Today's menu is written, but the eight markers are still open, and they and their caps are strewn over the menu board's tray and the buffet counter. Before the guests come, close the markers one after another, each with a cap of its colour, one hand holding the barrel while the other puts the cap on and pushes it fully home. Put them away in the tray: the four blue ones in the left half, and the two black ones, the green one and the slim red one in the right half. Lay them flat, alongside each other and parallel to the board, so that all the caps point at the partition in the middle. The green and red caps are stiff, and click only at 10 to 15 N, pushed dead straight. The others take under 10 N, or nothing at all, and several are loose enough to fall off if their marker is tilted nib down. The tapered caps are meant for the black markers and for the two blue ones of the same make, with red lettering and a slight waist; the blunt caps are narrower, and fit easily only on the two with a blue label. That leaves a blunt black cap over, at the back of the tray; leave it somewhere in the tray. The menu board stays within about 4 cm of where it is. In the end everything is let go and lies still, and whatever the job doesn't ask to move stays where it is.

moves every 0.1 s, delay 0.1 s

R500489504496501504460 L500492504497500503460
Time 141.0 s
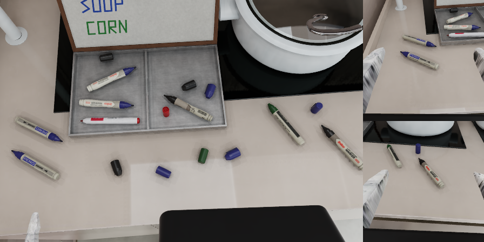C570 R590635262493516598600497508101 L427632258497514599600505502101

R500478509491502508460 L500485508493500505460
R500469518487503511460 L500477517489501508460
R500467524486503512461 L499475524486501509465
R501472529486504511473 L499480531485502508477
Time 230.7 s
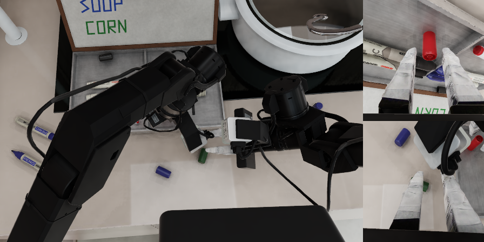C570 R512653293417556506500488599024 L490665317484595526416500446030

hold
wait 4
R508494500
R516488500
R516488502 L500504501500501501500
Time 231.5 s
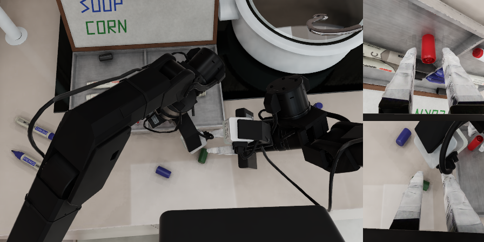C570 R514651293417555506499489599024 L490665317484595526416500446030

R510493502 L500508502
R504499501 L499507501500501500469
L499505500500501500469
L499502499500500501483
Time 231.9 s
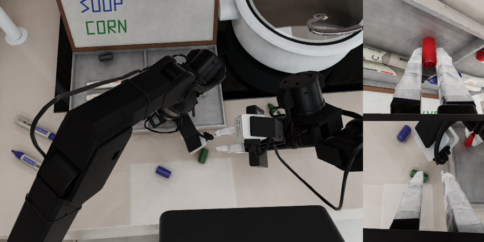C570 R517649293417555506500489599024 L490667318484595527415501447015

L499501499500500501486
L500501500499500500486
L500501500499500500486
L500489500
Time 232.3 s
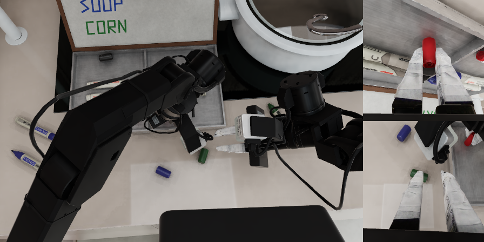C570 R517649293417556506500489599024 L490667318484595528415501447014

L500476499
R498500501 L491471495
R496501501 L481471490
R495501501 L477474487
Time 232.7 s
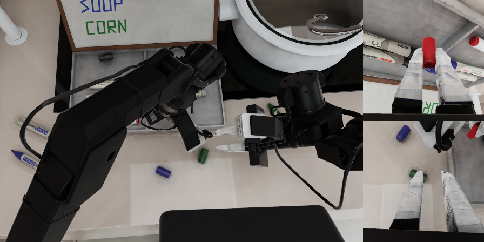C570 R517649294417555506500488599024 L488661316483595526415499448014

R486503504 L473477486
R475505507 L470482485502499498490
R470506507 L465484481
R480504504 L476486488
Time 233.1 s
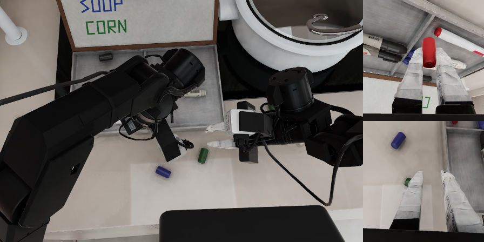C570 R511649296417556507501488599024 L478656309482595526415498448014

R477504506 L477485488
R469505509 L474486486
R461507510 L467485481
R472506506 L476486488
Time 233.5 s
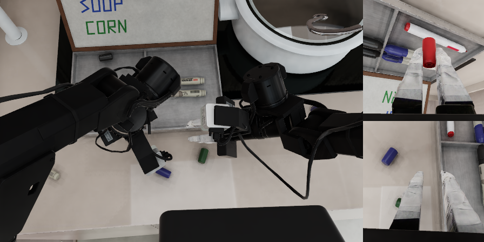C570 R501650299417555507501488599024 L469653303482595526415498448014

R473506507 L476485489
R468507509 L473486486
R462508510 L467486482
R472507505 L476487487
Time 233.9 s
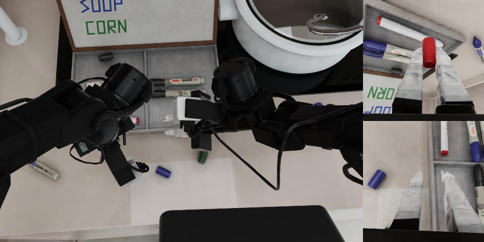C570 R490651302417555507501488599024 L459650298482595526415498448014

R473506506 L477487488
R468507508 L473488486
R462507510 L467487482
R472508505 L476488487
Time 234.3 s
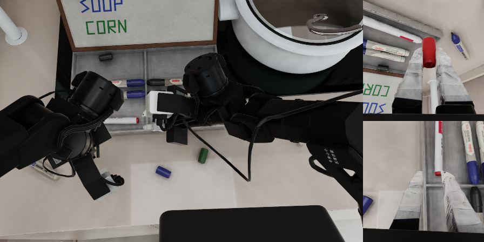C570 R477653306417555507500488599024 L449646291482595525414498448014

R472507506 L476488488502499498490
R469506508 L473490485
R467505508 L471490484
R472507506 L475490487502498499490
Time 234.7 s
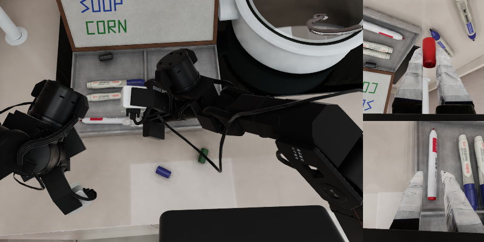C570 R467655309417555507500488599024 L441644286483595526414499449014

R484505503 L485493493502498499490
R487505502 L488495494
R487506502 L488496493
R486507501 L487496492
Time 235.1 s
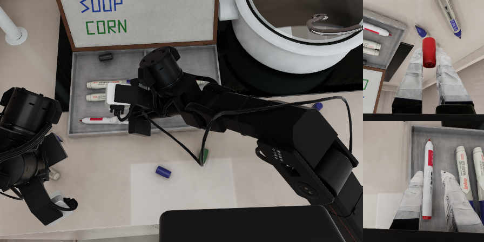C570 R461656311417555507500488599024 L435642283483595527414500448014

R488509500 L489496494
R490507500 L491497495
R491506500 L492497495
R491505500 L492497495
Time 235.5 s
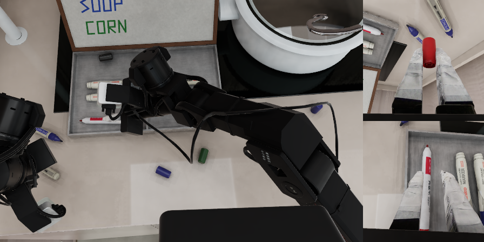C570 R457657312417555507500488599024 L432642281483595527415500448014

R491506499 L492497496
R492506499 L493498496
R495505498 L495498498
R497504498 L498499499
